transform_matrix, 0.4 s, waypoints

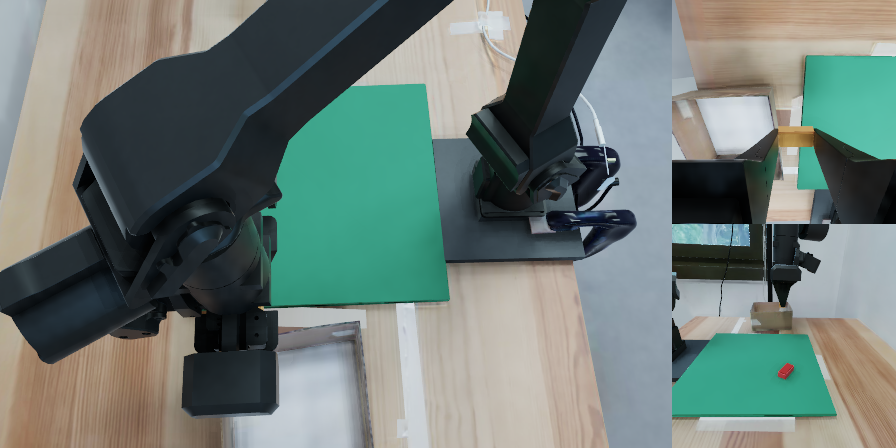R 249 136 86, -2 -3 -100, 2 -100 3, 26. Camera 178 279 574, 0 -40 -92, -100 2 -1
matrix: 0.999 0.024 -0.022 0.249 0.024 -0.999 -0.027 0.136 -0.023 0.027 -0.999 0.086; gripper: 0.026

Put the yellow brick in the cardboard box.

matrix: 0.999 0.017 -0.030 0.221 0.017 -1.000 -0.009 0.205 -0.030 0.009 -0.999 0.083; gripper: 0.000
